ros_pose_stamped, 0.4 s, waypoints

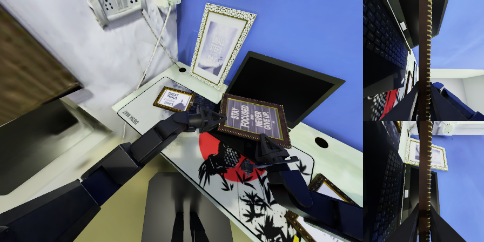R 358 -256 134, 100 8 -1, 1 -1 100, 15. L 434 -133 136, 9 -100 -2, 0 -2 100, 15. Base. Camera 219 25 495, 50 1 -86, 0 -100 -1
right_pose: {position: {x: 0.3579, y: -0.2556, z: 0.1335}, orientation: {x: 0.484, y: 0.519, z: 0.519, w: 0.477}}
right_gripper: {position: 0.0149}
left_pose: {position: {x: 0.4342, y: -0.1328, z: 0.1357}, orientation: {x: 0.712, y: 0.028, z: 0.032, w: 0.700}}
left_gripper: {position: 0.0148}
base: {forward: 0.0000, left: 0.0000, turn_left: 0.000}

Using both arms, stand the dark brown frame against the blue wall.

right_pose: {position: {x: 0.3615, y: -0.2564, z: 0.1352}, orientation: {x: 0.479, y: 0.518, z: 0.520, w: 0.482}}
right_gripper: {position: 0.0000}
left_pose: {position: {x: 0.4339, y: -0.1330, z: 0.1361}, orientation: {x: 0.712, y: 0.027, z: 0.032, w: 0.701}}
left_gripper: {position: 0.0000}
